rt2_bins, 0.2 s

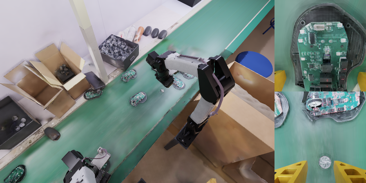R 279 -331 79, -7 -31 -95, -100 9 4, 31. L 212 260 12, 0 0 -100, -97 -25 0, 90. Camera 80 115 811, 33 -34 -88, -72 -70 0

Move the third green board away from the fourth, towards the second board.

0 126 143 129 104 134 119 173 128 128 128 128 128 128 13
